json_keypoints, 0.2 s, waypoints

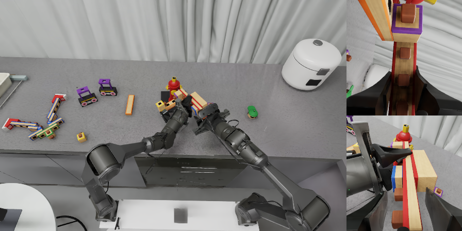R 315 -99 188, 77 40 -49, 53 -83 17, 54. L 398 -52 169, 88 -48 3, 12 27 96, 31. Camera -145 11 870, 55 1 -83, 3 -100 0
{"right": {"points": [222.3, -146.8, 246.9, 295.4, -68.5, 181.3, 335.0, -130.0, 194.0]}, "left": {"points": [292.6, 5.6, 166.0, 401.1, -44.6, 193.6, 395.0, -58.5, 144.6]}}

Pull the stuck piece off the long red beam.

{"right": {"points": [220.2, -147.1, 249.6, 293.3, -65.9, 187.1, 334.1, -128.4, 199.4]}, "left": {"points": [291.5, 5.7, 166.4, 398.3, -48.3, 178.9, 395.9, -53.8, 159.8]}}
